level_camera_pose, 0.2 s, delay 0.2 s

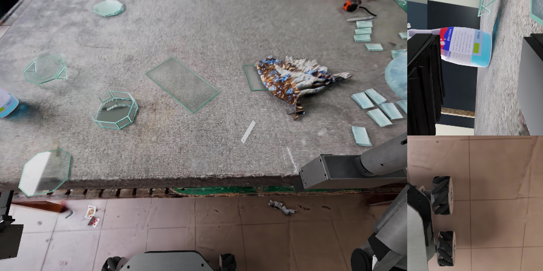R 286 466 112, 1 100 3, 100 -1 1, 72. L -564 536 103, -20 -1 98, 15 99 4, 31. Camera 580, 1 88 48, 100 -1 0
R572617278501600503600499501072 L359634276480499598515599504031

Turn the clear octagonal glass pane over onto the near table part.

L367640267497500600501600500031
